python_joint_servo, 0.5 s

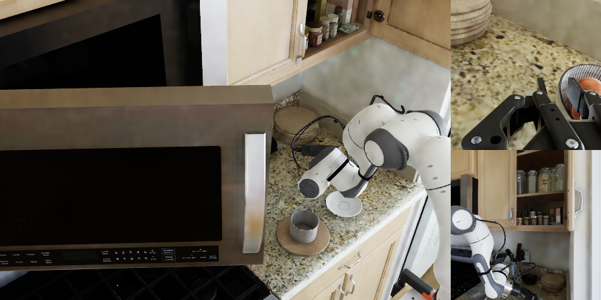R joints -2 47 -4 -104 -109 131 -40, 693 -218 56, 48 -79 -39, -80 -57 16, 31. Camera -309 922 1353, 64 -42 -65, -55 -83 0
arm.servo_j([-0.038, 0.826, -0.068, -1.810, -1.907, 2.282, -0.697])
arm.gripper.move(0.031)

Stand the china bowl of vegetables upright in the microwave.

arm.servo_j([-0.034, 0.826, -0.072, -1.810, -1.907, 2.282, -0.696])
arm.gripper.move(0.000)
